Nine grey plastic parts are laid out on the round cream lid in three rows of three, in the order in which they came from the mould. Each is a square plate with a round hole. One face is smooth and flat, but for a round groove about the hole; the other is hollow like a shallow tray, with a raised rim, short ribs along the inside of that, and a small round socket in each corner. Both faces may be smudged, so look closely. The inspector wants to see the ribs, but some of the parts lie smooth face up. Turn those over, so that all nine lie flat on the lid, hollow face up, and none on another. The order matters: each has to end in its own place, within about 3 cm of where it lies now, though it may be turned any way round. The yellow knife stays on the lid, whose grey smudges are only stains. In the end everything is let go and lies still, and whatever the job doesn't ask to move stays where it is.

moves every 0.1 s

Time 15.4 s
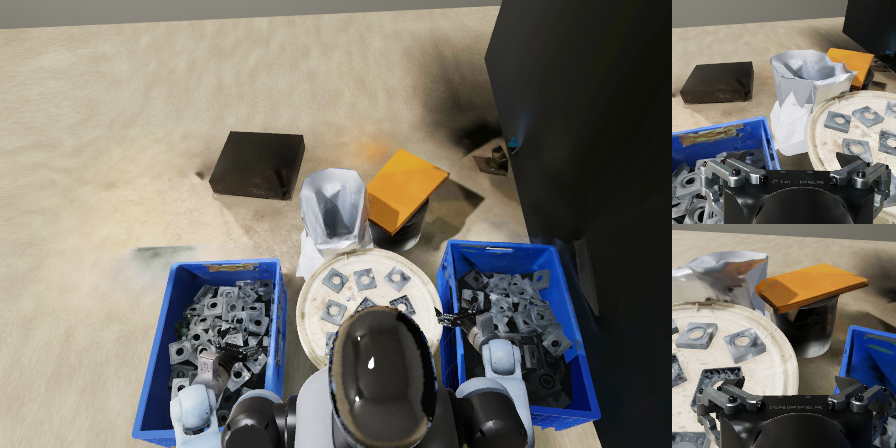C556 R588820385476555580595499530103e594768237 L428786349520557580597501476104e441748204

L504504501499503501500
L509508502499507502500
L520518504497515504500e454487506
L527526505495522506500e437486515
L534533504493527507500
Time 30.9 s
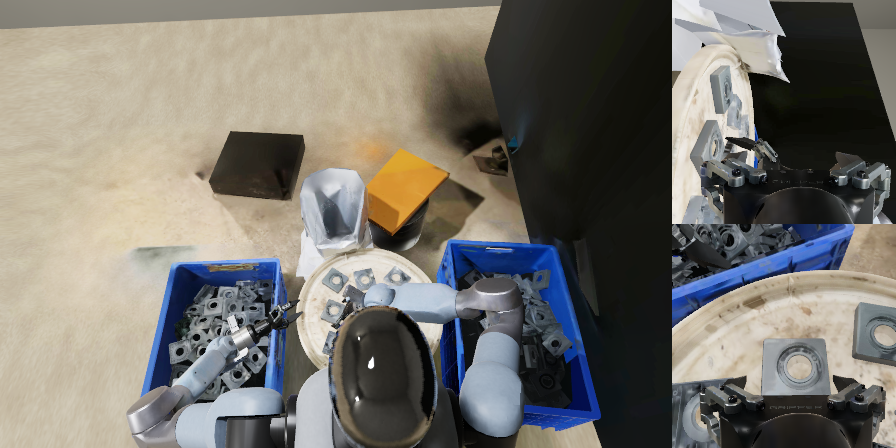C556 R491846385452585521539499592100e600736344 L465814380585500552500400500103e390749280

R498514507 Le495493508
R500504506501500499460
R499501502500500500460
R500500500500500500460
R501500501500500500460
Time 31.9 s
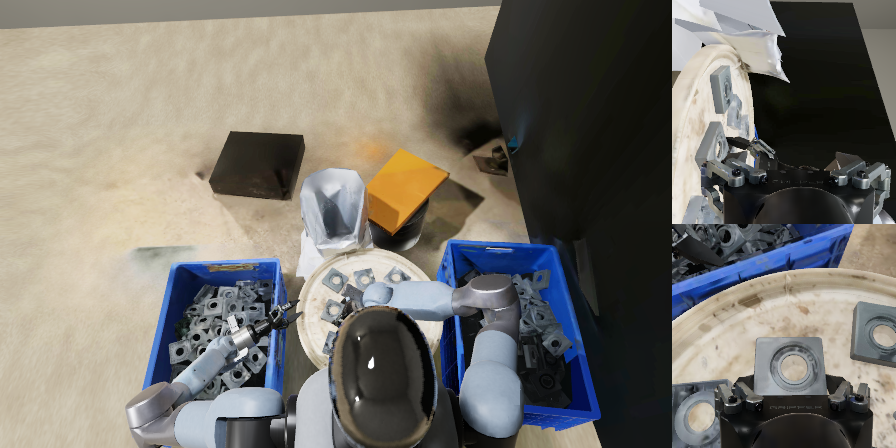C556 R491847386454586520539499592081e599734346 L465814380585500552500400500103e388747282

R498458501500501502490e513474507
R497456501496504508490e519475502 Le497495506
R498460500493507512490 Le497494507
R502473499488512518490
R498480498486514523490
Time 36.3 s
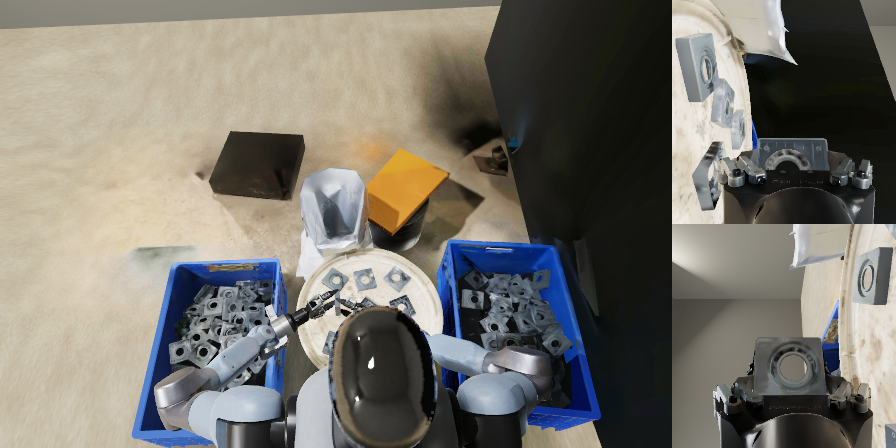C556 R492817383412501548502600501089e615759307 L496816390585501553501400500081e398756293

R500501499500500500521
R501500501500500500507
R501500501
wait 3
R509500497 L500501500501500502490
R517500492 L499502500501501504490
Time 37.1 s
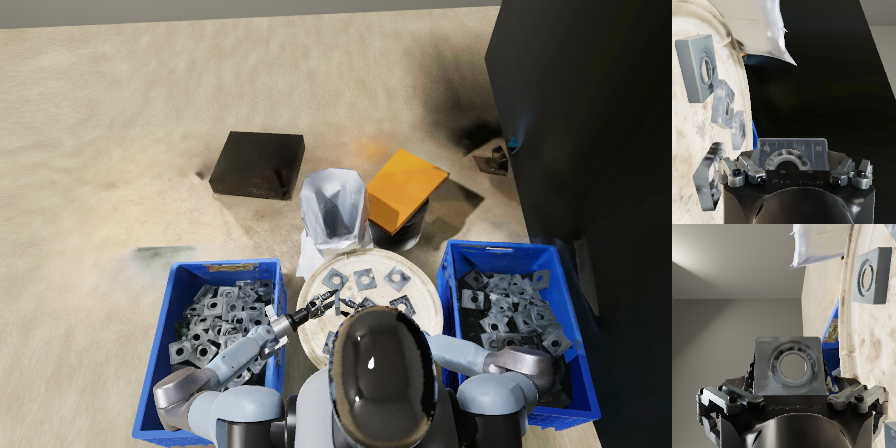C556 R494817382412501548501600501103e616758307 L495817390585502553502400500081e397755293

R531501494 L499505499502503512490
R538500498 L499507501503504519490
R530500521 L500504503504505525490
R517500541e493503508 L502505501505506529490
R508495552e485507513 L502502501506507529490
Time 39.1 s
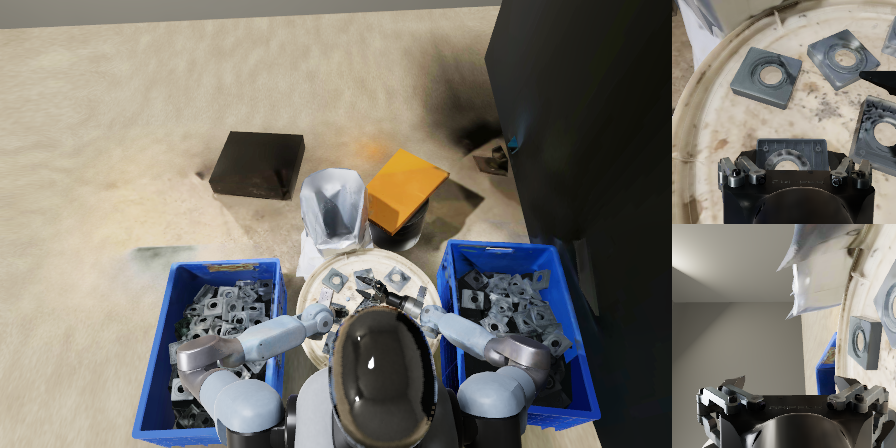C556 R508817403412501548501600501103e614757312 L491851392515587547595500470081e407753313

L500501502
L500500502
hold
hold
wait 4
L500500501500500500516
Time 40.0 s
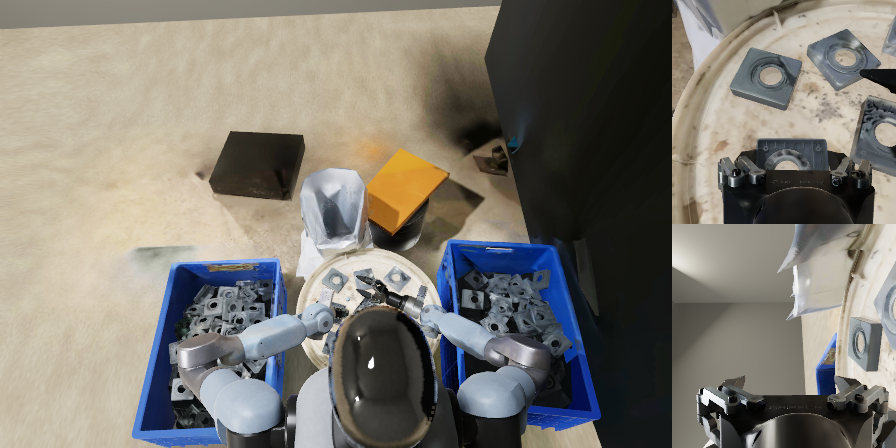C556 R508816403412501548502600501103e614757312 L491851392515587547595500469081e407752314

L500500501500500500516
L500500500500500500514
L500500499500500500505
hold
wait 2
L499494496
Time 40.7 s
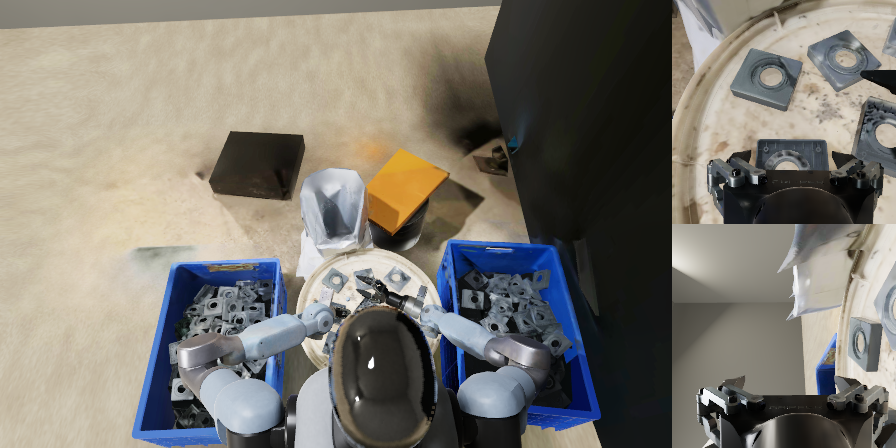C556 R508816403412501548502600501103e614757312 L491851392515587547595500470095e406752314

L498488493
L495475488500501500500
L493465485
L493468506501507500508
L494475527501513499508
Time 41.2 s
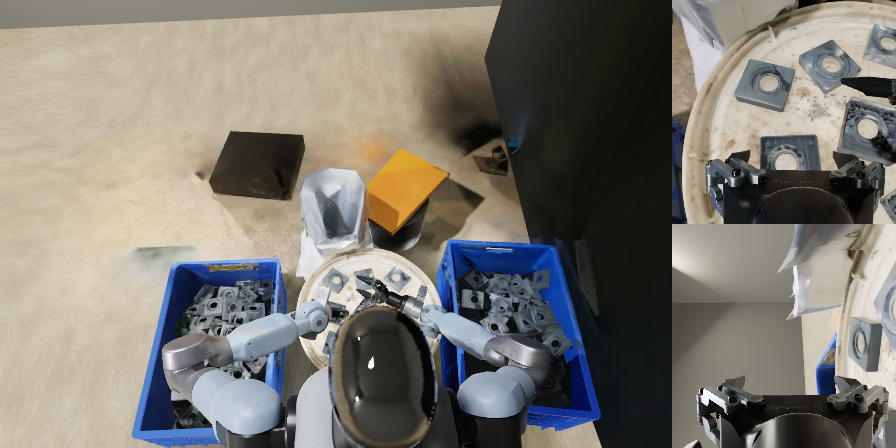C556 R508816403412501548502600501103e614757312 L490839390519587546593499462099e400746314

L486486552501515501506e494467528
L482495563501517502500e503467536
L483497554502513502500
L485499536501507502500
L493502514499503501500
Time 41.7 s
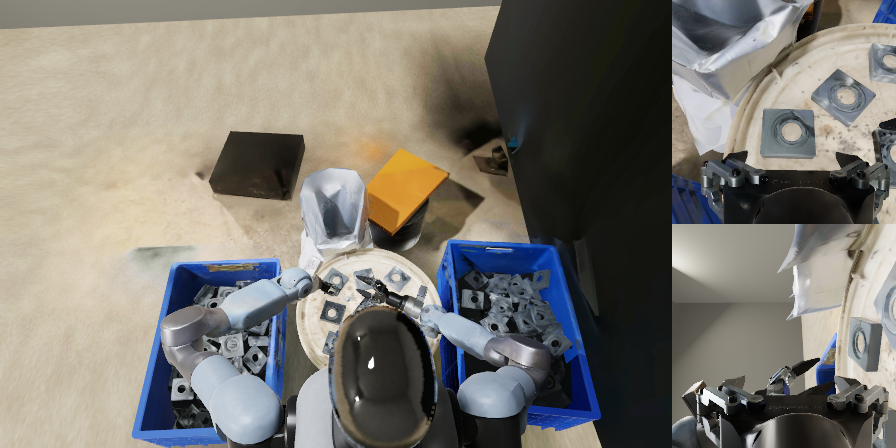C556 R508816403412501548502600501103e614757312 L485836411529586541582500443103e401735325

L496501506e502492508
Le500494505
hold
hold
hold
L504512506
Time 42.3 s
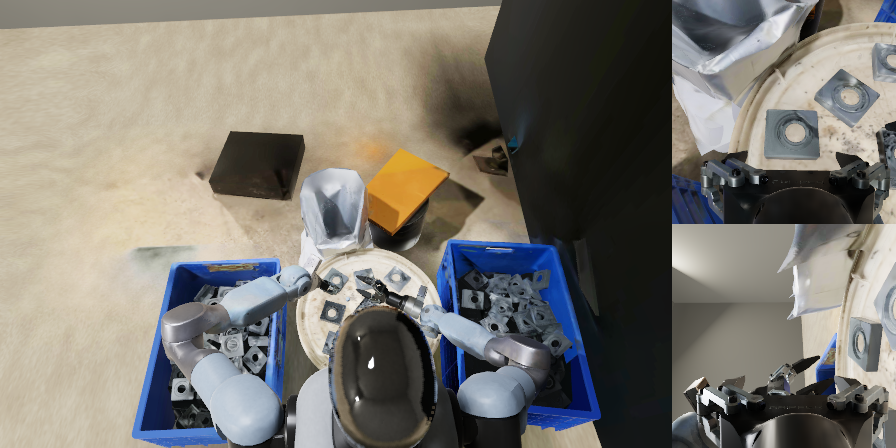C556 R508816403412501548502600501103e614757312 L485837412529587541582500442103e402734327

L509524511501501501500
L512534511
L509538511
L504527509e519504514
L500516505e511497511
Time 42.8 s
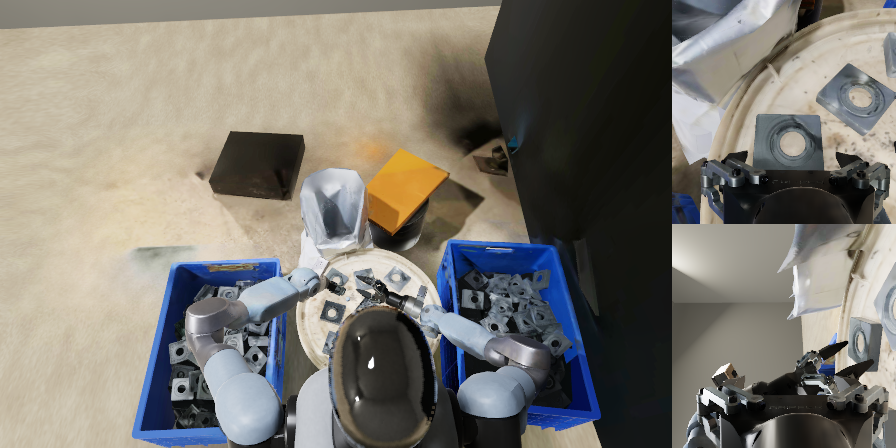C556 R508816403412501548502600501103e614757312 L491850417529586541581500442103e412739332

L497505504500500501460
L500501501500500500460
L500500500499500500460
L500500500499500500460
L500500500500500500460
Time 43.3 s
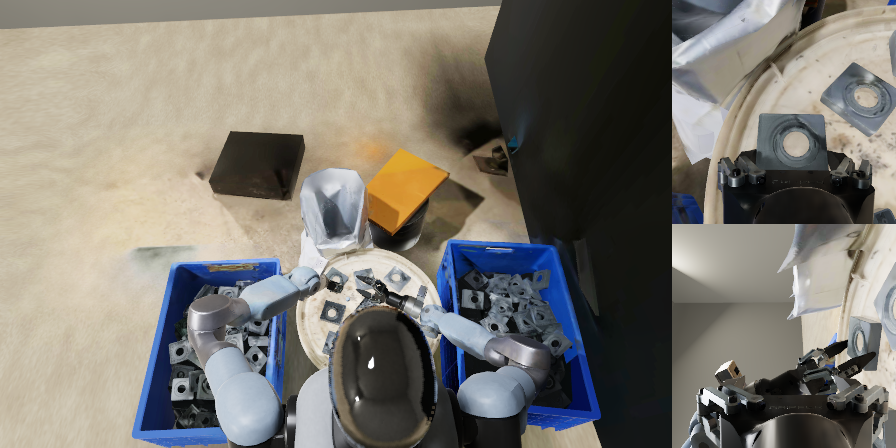C556 R508816403412501548502600501103e614757312 L490851418528587541581501442081e413738334

L500501499500500500460
L500494499
L500487499
L500470500500500498490
L501458500
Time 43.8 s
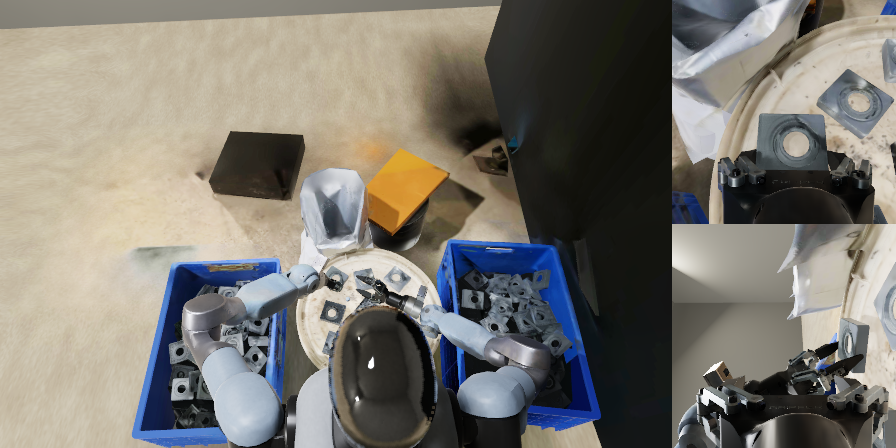C556 R508816403412501548502600501103e614757312 L490844417529587540581500442081e409735333

L502456498498497491490
L507459494496495484490e476480490
L502471492494492477490e475488483
L504480489492491472490
L500490486490490470490
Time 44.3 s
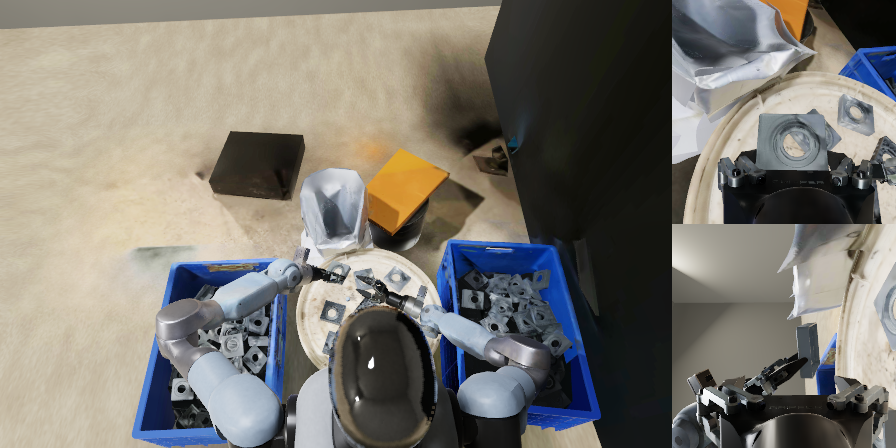C556 R508816403412501548502600501103e614757312 L493828414552577537581468452081e399729327

L499494486490489470490
L498494488491488471490
L499495487490489470490
L499495487490489470490
L497496488490489471490e502528474
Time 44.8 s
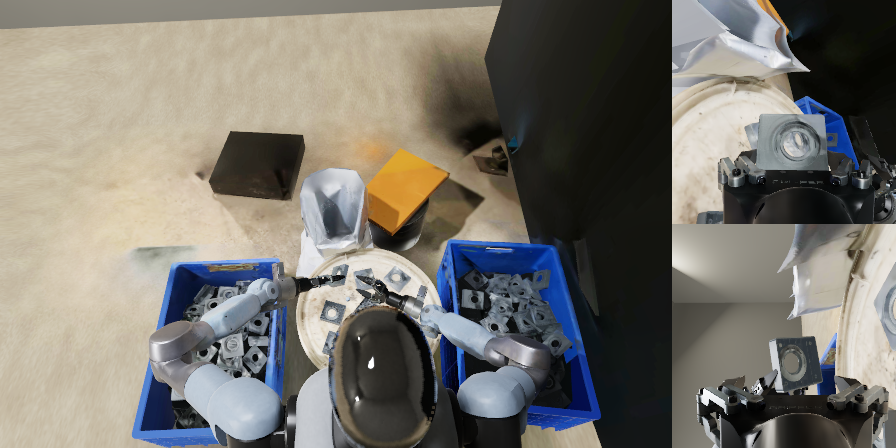C556 R508816403412501548502600501103e614757312 L496821408581545539556421475081e395737316

L498496486490489470490e506531474
L500496486490489469490
R492501501 L501497486490490472490
R485502502 L501497488491491475490
R479500502 L501498491494493482490
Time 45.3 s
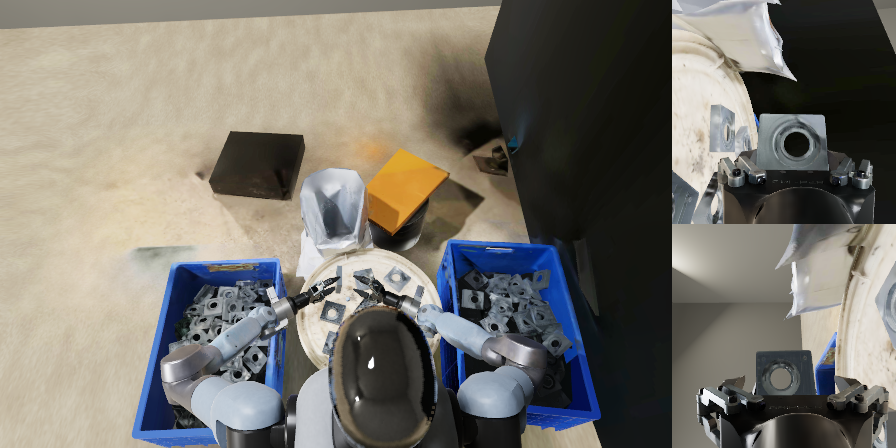C556 R506817404412501548502600501103e613758313 L496816403587507550510401496081e400751306

R479500503 L500501493496496489490
R488501502 L499500497498498495490
R495500500
hold
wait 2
R492500503
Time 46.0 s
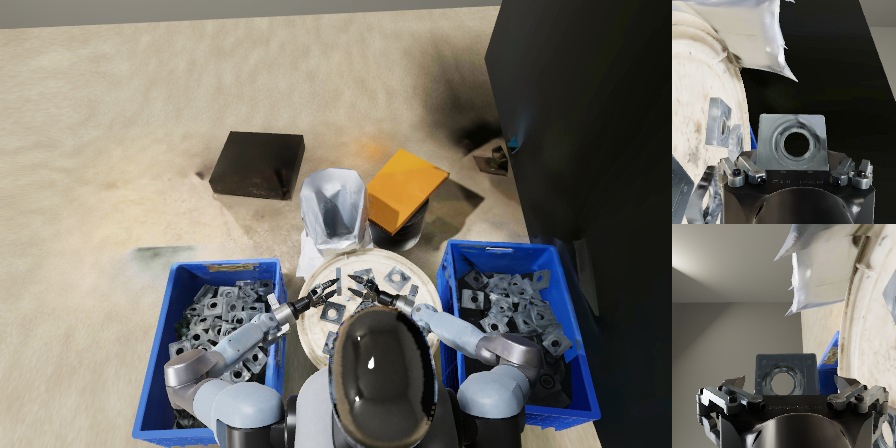C556 R501817405412501548502600501103e610759314 L496817401585501553501400500081e401754304

R485500506
R480499509
R480499510
R487500507
R492500504
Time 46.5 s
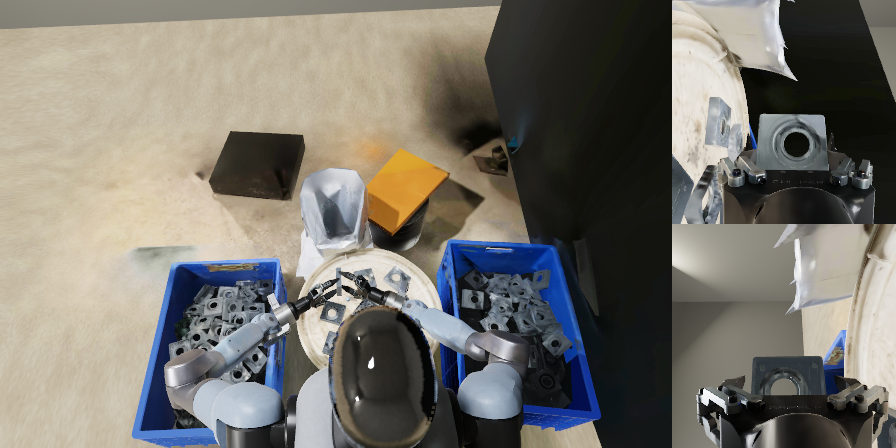C556 R493817408412501548501600501103e604761317 L496816401585501553501400500081e401754304

R498501502500501500460
R498500501500500500460
R498499500499500501460
R498501499499500500460
R498501499499500500460
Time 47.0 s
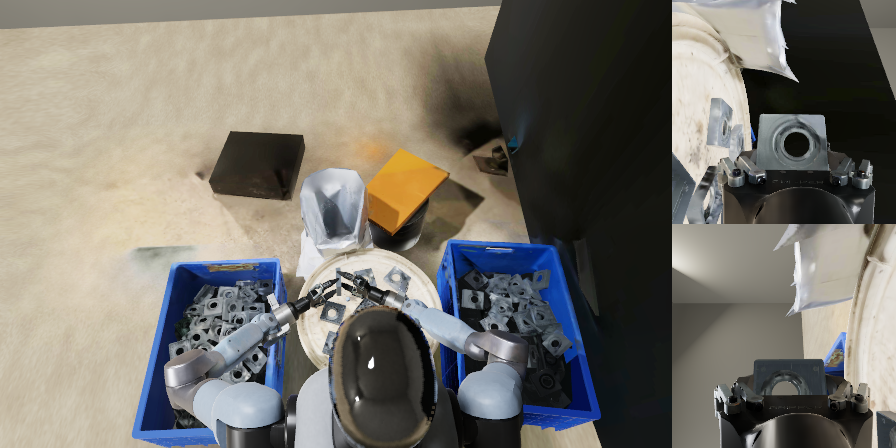C556 R493817409413501549502600501081e604761318 L496817401585501553501400500081e401754304

R498501499499500500460
L501499500500501499523
L501499500500501499523
L502500500500500500520
L500502501500500501507
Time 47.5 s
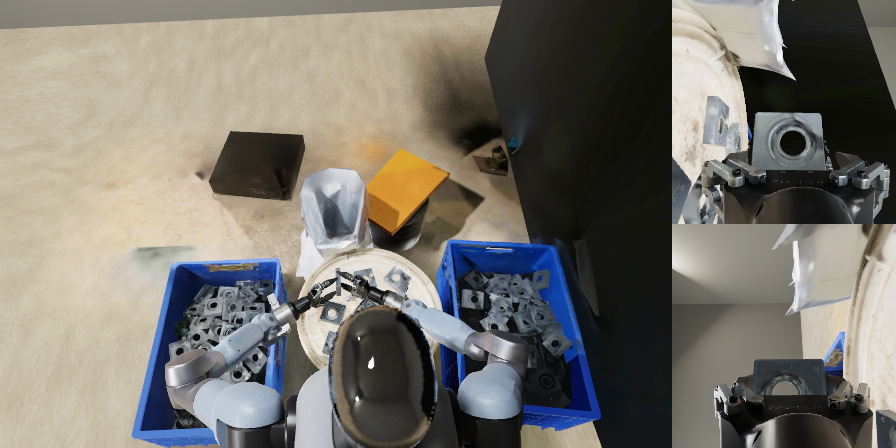C556 R493817409413501549502600500081e604761318 L497816401585500552500400500102e401754304

L499502501
L498502501
L498502501
L499502501
R500500501501499498490 L490502496
R500501502501499495490 L481502491
R499504506502499486490 L455500486
R499507509504498477490 L437496482
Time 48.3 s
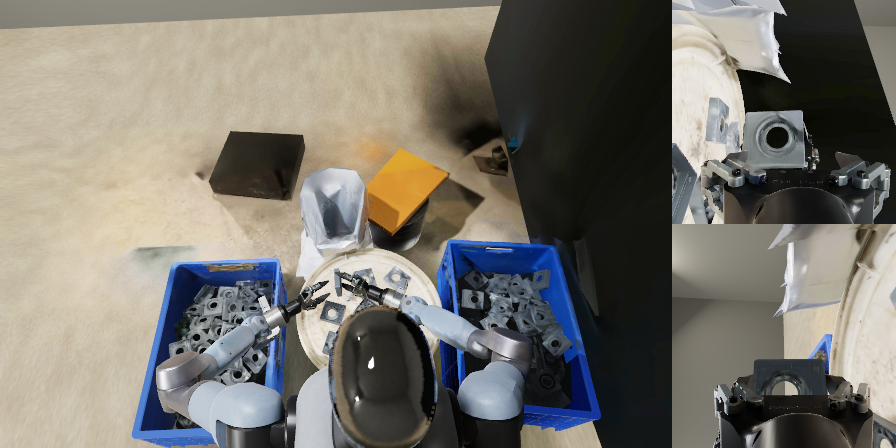C556 R493821410413515548517598501081e606758319 L485814397586499552499400499103e397751301

R496504511505496471490 L443496491
R494504513505496467490e509482515 L462498498
R493503513506496466490e500485518 L484499500
R493502514506496467490 L491502502
R492503514506495466490 L498502501
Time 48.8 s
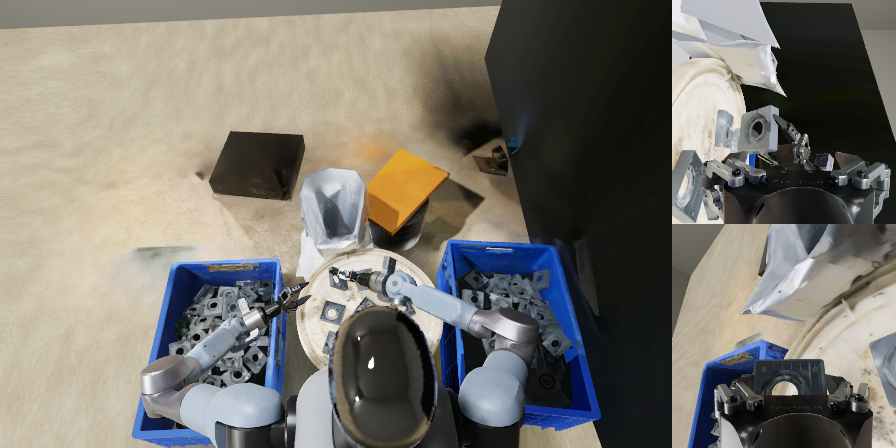C556 R493827417435561546572569510081e606750329 L473812395585500552500400500103e391746298

R491504513506495466490 L498502501
R492512513505495466490 L498502501
R494520514505495465490e445499529 L498502501
R498530515505497467490e439505521 L498502501
R499537514504498471490 L498502501
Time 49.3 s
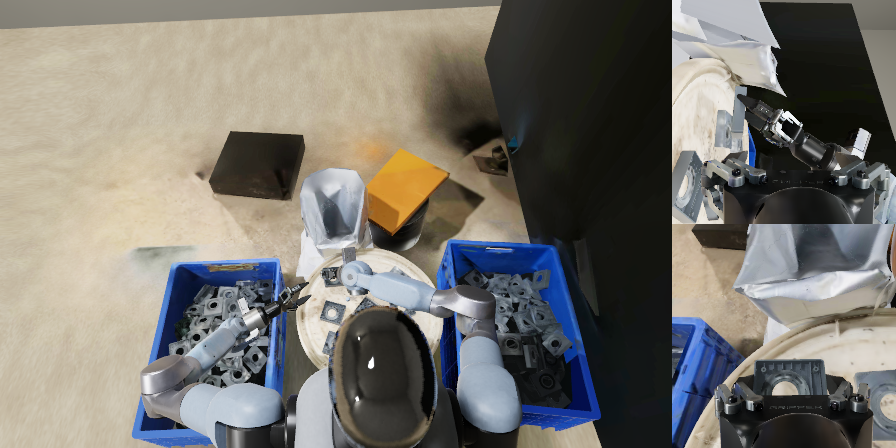C556 R489837423477584549597515520081e583747343 L472812395585500552500400500103e391746298

R503537511502499479490 L499502501e499495506
R505531509502500487490 L499502501e499495507
R509524507501501494490
R505519502 L498500501
R505510503
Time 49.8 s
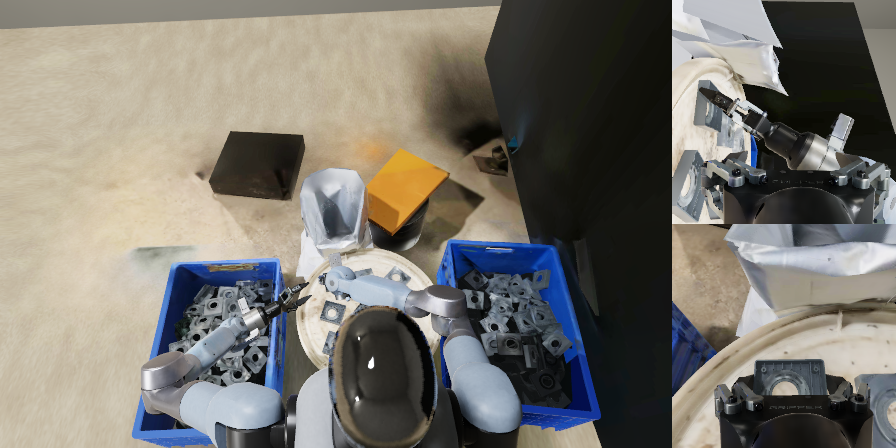C556 R489849425490586550598499521081e568749345 L473813395586500552500400500103e391744300

R502505501
R501502500
R502502500
R502502500
R502502500
R502502500
R502502500
R501502500
R501502500
R502502499500500499521
R502502499500500499521
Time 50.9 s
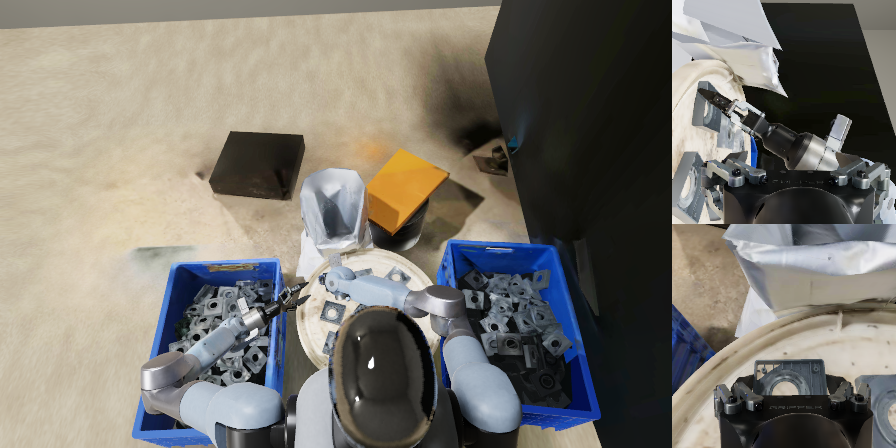C556 R489850425490586550598499521088e568749345 L472813395585500552501400500103e391744300

R501502499500500500518
R500500500500500500506
hold
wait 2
R501493498
R502487494
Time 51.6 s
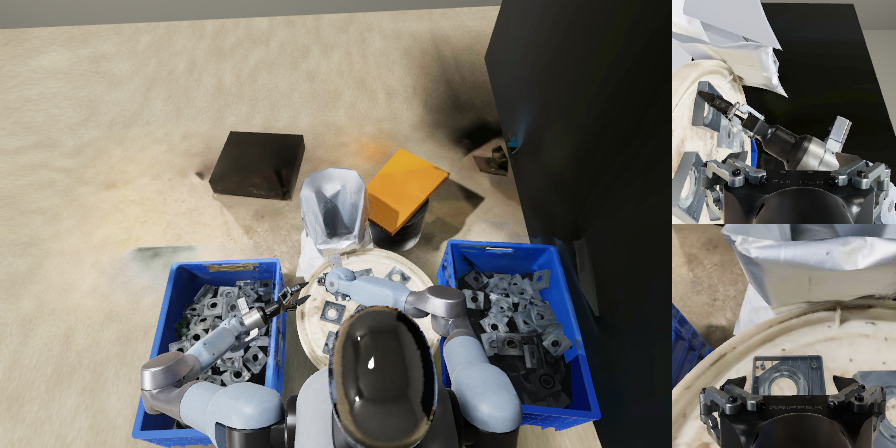C556 R490849424491586550598498520100e570749345 L472813395585500552501400500103e391744300

R504473487
R505463481
R513467481
R521476482
R540488485
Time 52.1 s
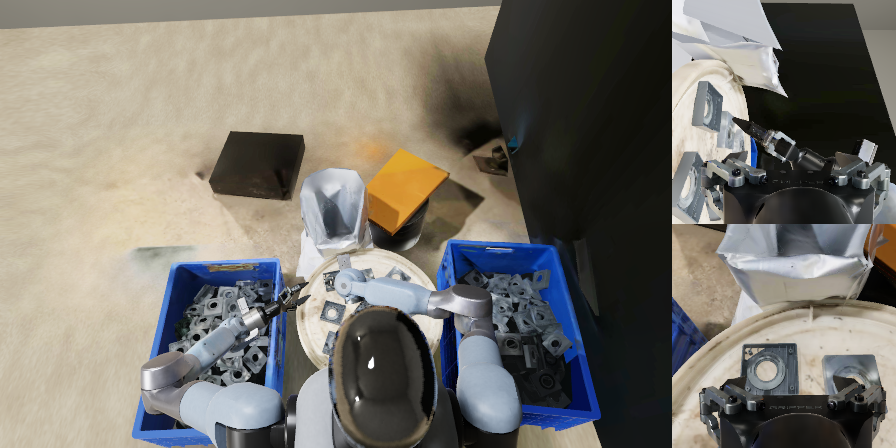C556 R500837416491586550598498520100e586746343 L472813395585500552501400500103e391744300

R546494486
R548498487
R544498487e543496479
R529498490e530498483
R518499492
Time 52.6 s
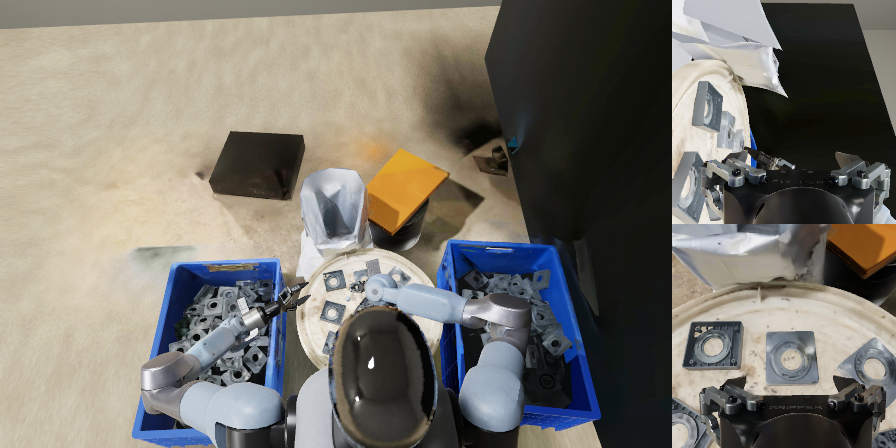C556 R521836411491586550598498520100e605744336 L472813395585500552501400500103e391744300

R505498497
R503499500
hold
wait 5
R499512507501498500495
R497524515501498500495
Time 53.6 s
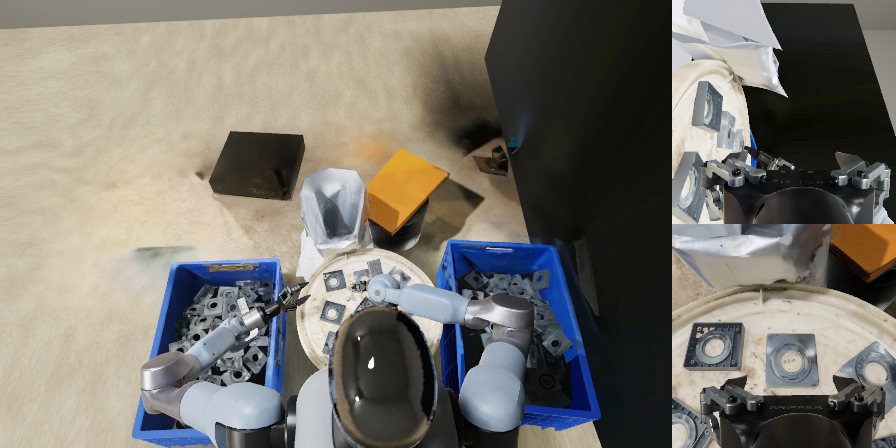C556 R521836412489585551597499522099e606744335 L472813395585500552501400500103e391744300

R499534518
R499536520
R502526514
R504516507
R502506504500500500460
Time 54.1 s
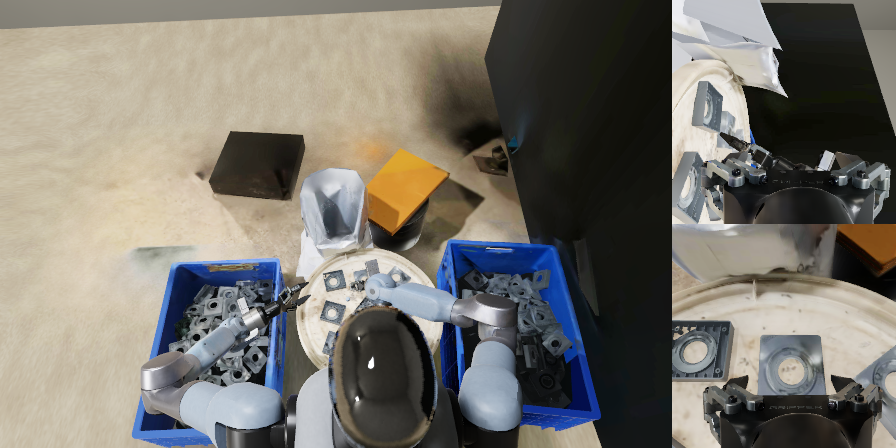C556 R520850419489586550597499523091e598747337 L472813395585500552501400500103e391744300

R500502501500500500460
R501501501500500500460
R501501501500500500460
R501501500500500499460
R502501500500500499460
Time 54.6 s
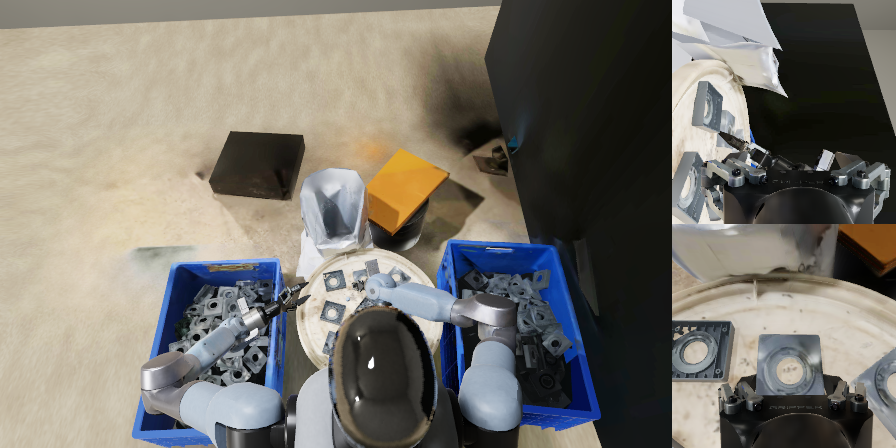C556 R520850419489586550597499523075e598747338 L472813395585500552501400500103e391744300

R501494500
R501487500
R500471501500500501490 Le499495506
R499458501500500502490 Le499495506
R496455500500501510490
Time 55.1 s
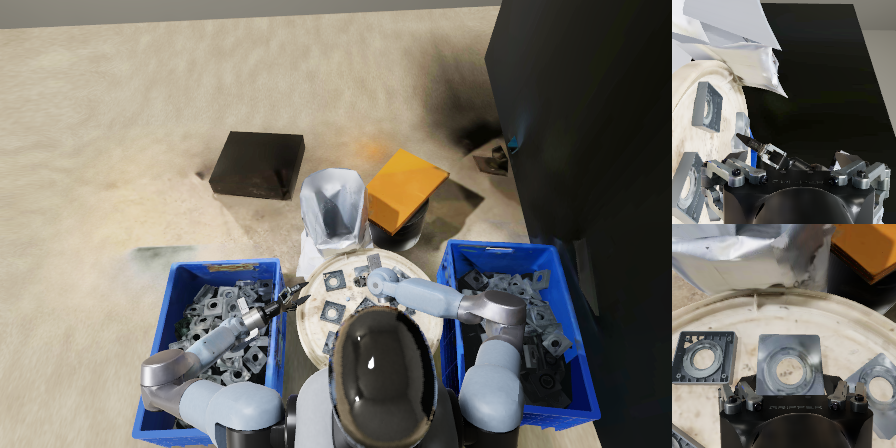C556 R520838418487586549597502523075e604744337 L472813395585500552501400500103e391743301

R493459496499501516490
R497473491497503523490
R494481488496503529490
R499490485496503531490
R498491487496504531490
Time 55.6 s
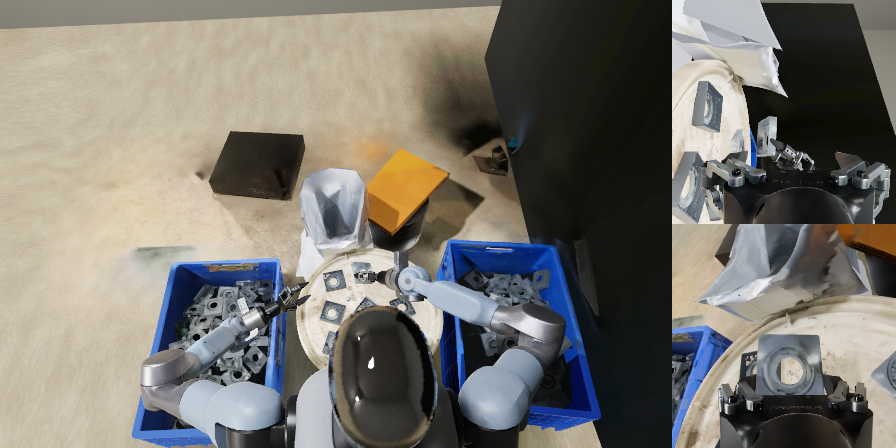C556 R517826414453575547588543519075e619740326 L472813395585500552501400500103e391743301

R498493486495504530490 L507501501
R500493489495504530490e511515469 L513502503
R503494490495505530490e505518471 L531503506e509507510
R503496488494505530490 L545503510e515512512
R502496489495504530490 L557503511
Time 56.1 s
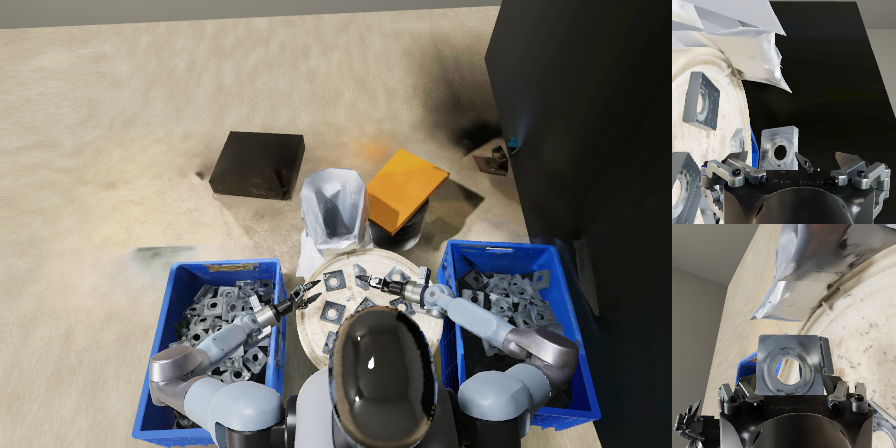C556 R514819406419537545545589509075e624748312 L485815399585501553501400500103e395747305

R501496489495504530490 L558504512
R501499489495504528490 L555504512
R501500490495504525490 L551503512
R502501495496503517490 L534502510e519516503
R502502497498502511490e487514495 L521502506e513513499
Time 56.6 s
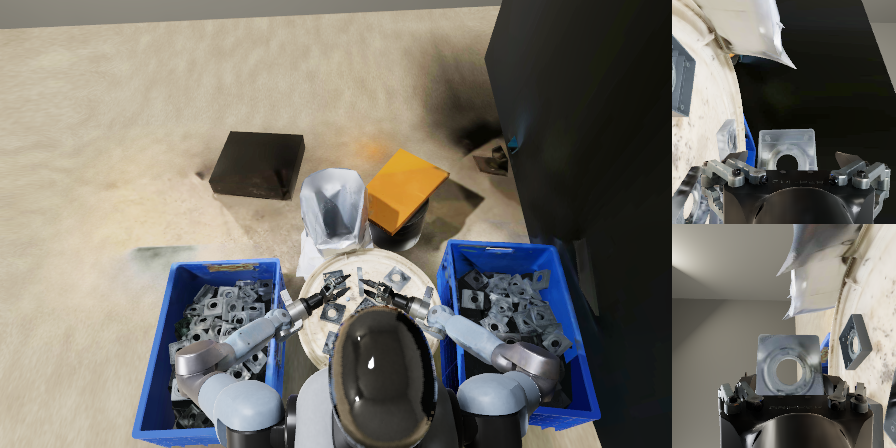C556 R514817401412503548504600501075e617757307 L508815404585500552500400499103e406754310

R502501501499501505490e493508497 L507503503
R500504500 L504504499
R501501502 L501503499
L501503499
L501502499
L501502499
L501502499
L501502499
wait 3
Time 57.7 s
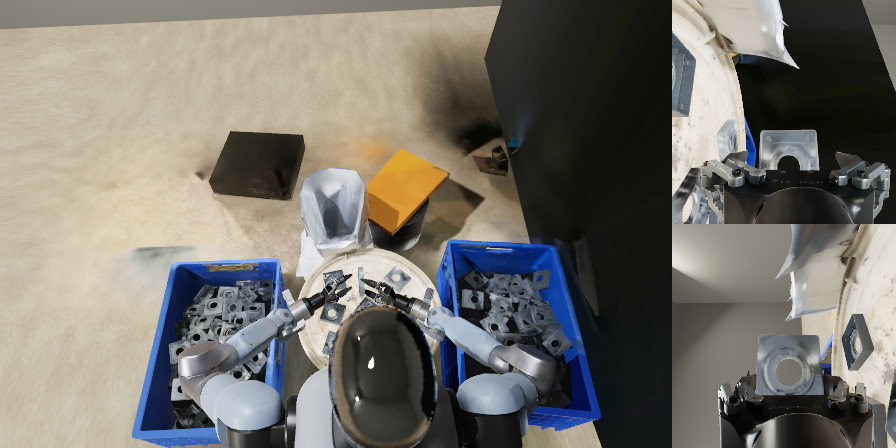C556 R514817401412501548501600500075e616759306 L509816404585500552500400500103e407756310

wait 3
L507500504
L513500507
L518498511
L517497514
L511497511
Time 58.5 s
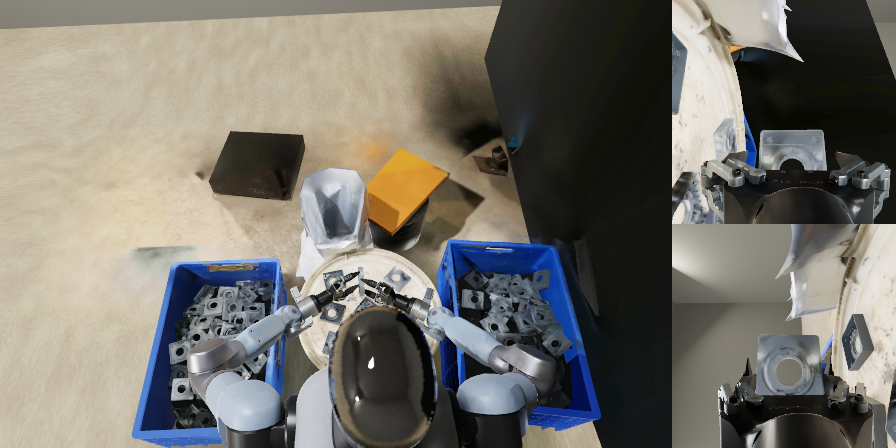C556 R514817401412501548501600500075e616759306 L516817407586501552501400500103e411758312

L505498507
L500499504500499500460
L500498503500499500460
L500497502500499499460
L500498501500500499460
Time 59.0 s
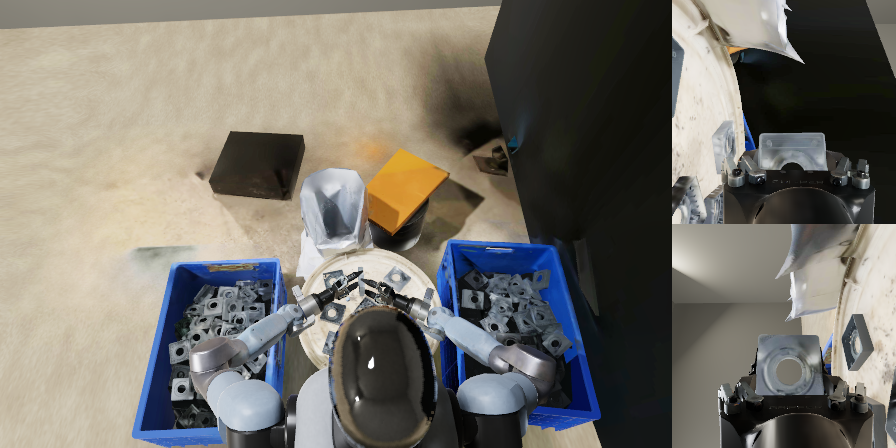C556 R514817401412501548501600500075e616759306 L517817408585501552501400500076e413758313

L500498501500500499460
L500498501500500499460
R500500499500500500529 L500497501
R500500499500500500529 L500497501
R500500500500500500525 L500498501
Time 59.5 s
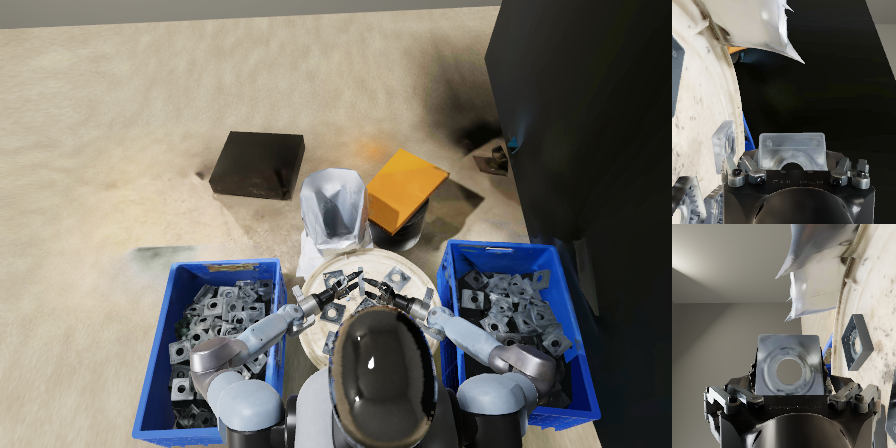C556 R514817401412501548501600500098e616759306 L517817408585501552500400500076e413758313

R500500500500500500509 L500498501
L500498501
L500498501
L500498501
L500498501
R509500495 L500499502500500502490
R518500491 L500500502501501504490
R545502487 L501501506503502512490
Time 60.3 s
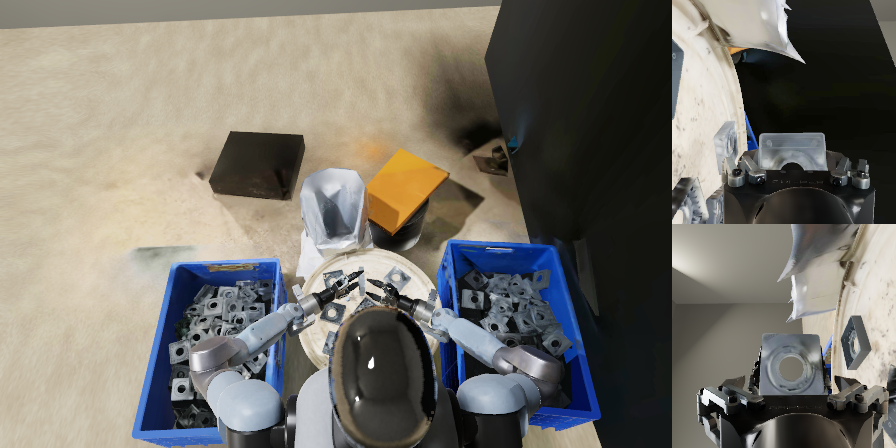C556 R517817400412501548501600501103e618758305 L518817409585502552503400500076e413758313

R563501484e528479488 L502505508503503520490
R577502495 L504502512504505525490
R577502504 L506502512505506528490e490482512
R573499513 L506502513506506529490e495484514
R571501514 L506501514506506529490
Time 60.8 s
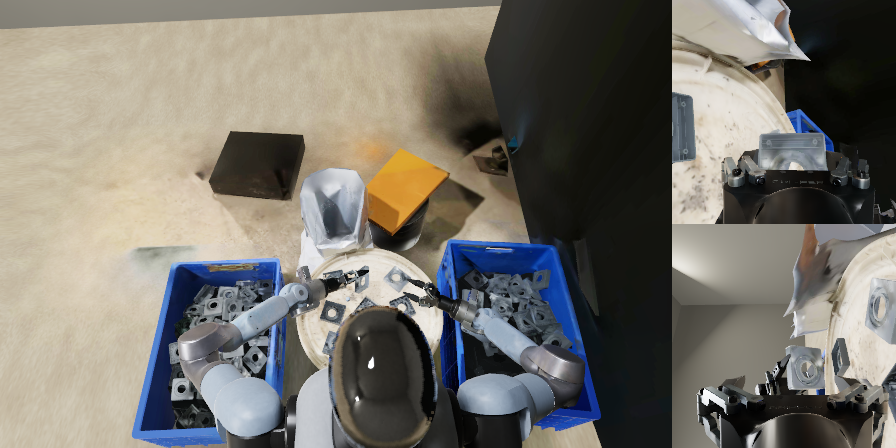C556 R554814399412499547500600501103e627749303 L518825414577544546553416492076e408749320

R551502510 L506502514506506530490
R535503508 L509502513505507529490
R515502503 L510503511505507529490e521491526
R505502501 L508504513505507530490e527494526
R500502499 L509510512504506529490
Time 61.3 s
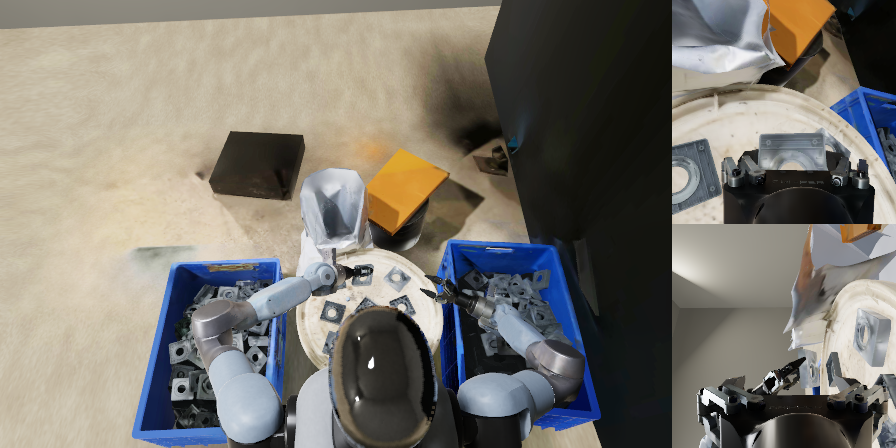C556 R566815402412501548501600501103e627747306 L520830420547576544588458479076e418743333

R499502499e501494507 L508517514505506530490
R500502499e502493508 L504529513505506528490
R501502498 L503535512504505525490
R503501499 L497535509502503518490
R502501500 L498530506501502511490
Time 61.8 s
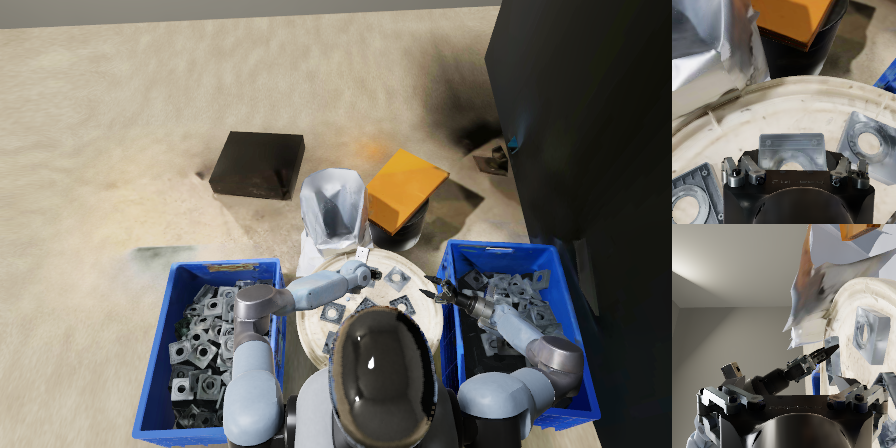C556 R566815401412501548501600500103e628746308 L523845425518586547595497469076e440743343

L494523504501500505490
L497519500
Re501494506 L497511500
Re502494507 L499505500
R501501499
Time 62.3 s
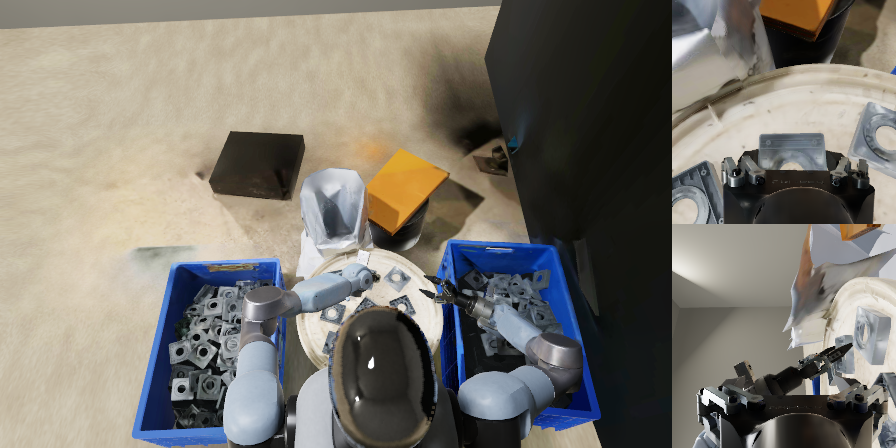C556 R565815401412501548501600500103e628745309 L522851426515587547595500469076e444745343

R502501499
hold
hold
hold
L500500500500500500516
L500500500500500500516
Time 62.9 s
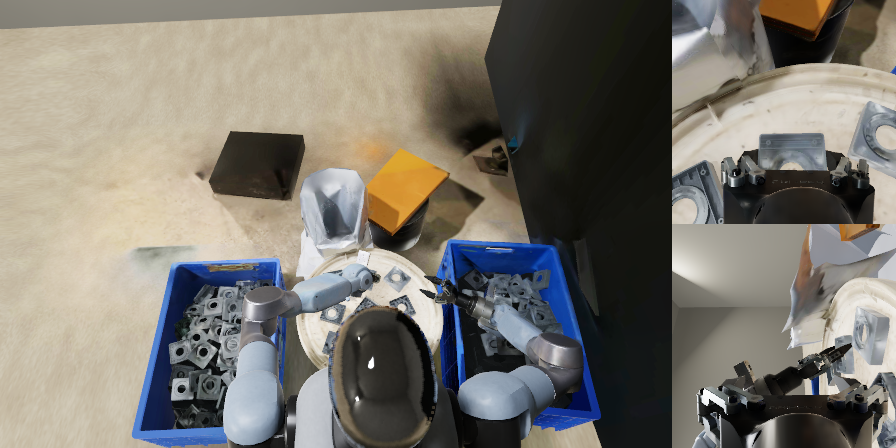C556 R566815401412501548501600500103e628745309 L522851426515587547595500469081e444745343

L500500500500500500514
L500500500500500500505
hold
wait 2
L499494496
L498488493
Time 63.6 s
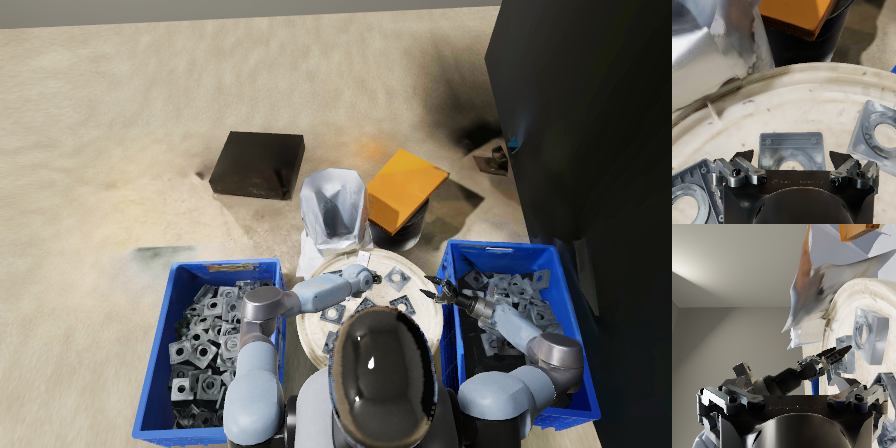C556 R566815401412501548501600500103e628744309 L522851425515587548595500469090e443745343

L498474486
L498463481501502499500
L517468479505511496510
L532479479509518494510
L545493477512523493508
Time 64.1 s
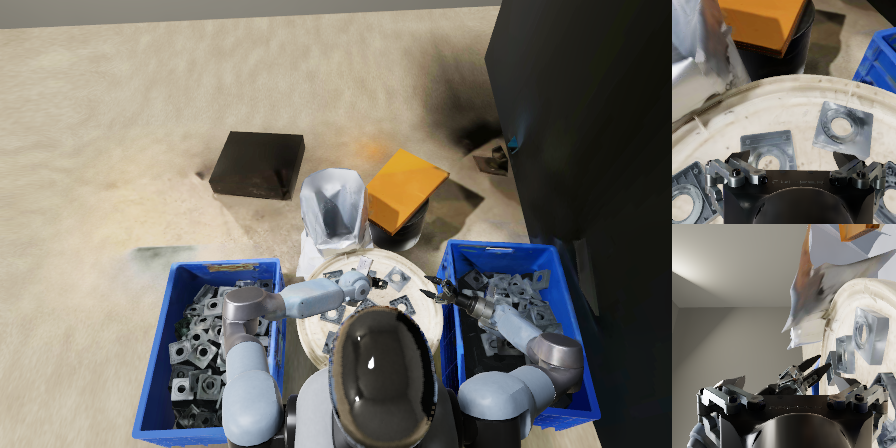C556 R566815401412501548501600500103e628744309 L530838416529580552588499453099e432742342

L550501479513526492500
L537505483509520495500
L520506489506512498500e502509495
L509502497503505499500e500509494
L502502498
